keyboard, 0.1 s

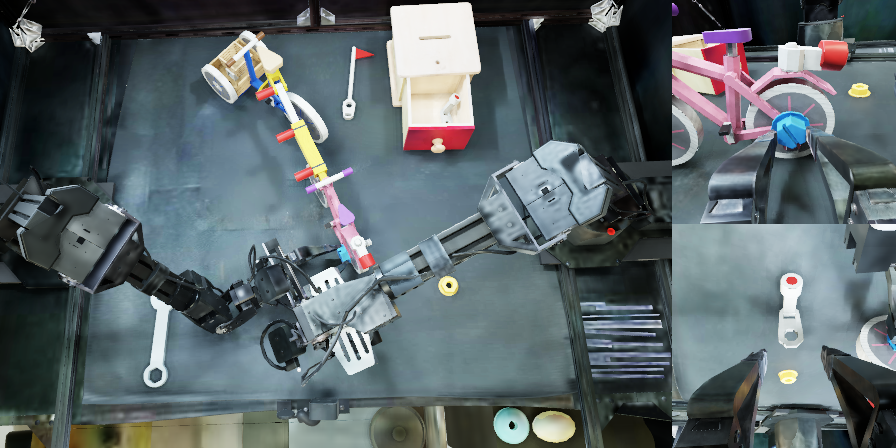R 38 848 114, 31 94 14, -38 -1 93, 45. L -4 871 218, 89 1 45, 45 7 -89, 24. Camera 914, -1 95 30, 100 1 0

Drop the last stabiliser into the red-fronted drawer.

L> x24
